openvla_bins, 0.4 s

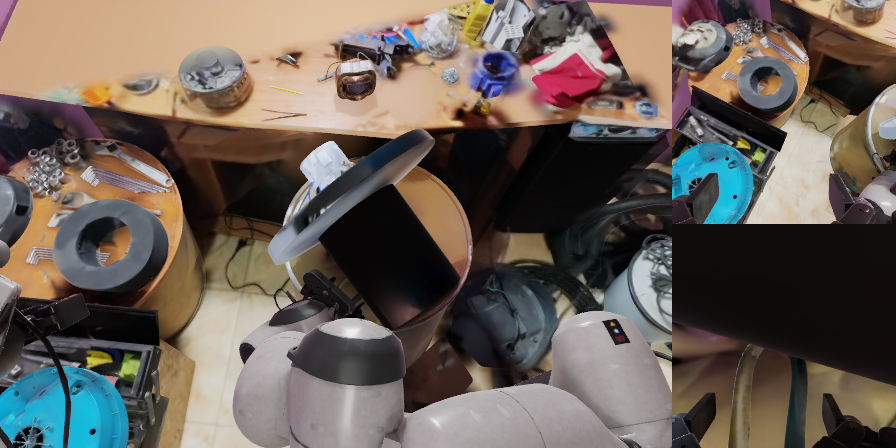R 29 163 1141, 52 -23 82, 74 61 -29, 89. L -359 114 570, -17 -1 98, 93 -32 16, 89. Camera 998, 0 -43 -90

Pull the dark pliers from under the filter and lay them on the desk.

128 128 128 129 128 129 104 128 128 128 128 128 128 254
